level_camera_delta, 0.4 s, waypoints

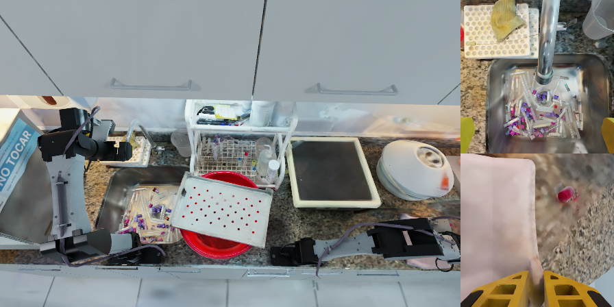R 836 911 185, 61 71 35, 78 -62 -10, 9. L -388 667 422, 2 88 47, 100 -2 -1, 94. Camera 980, 2 85 53, 100 -2 0

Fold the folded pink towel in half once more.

R467474506494500470491 L500500500
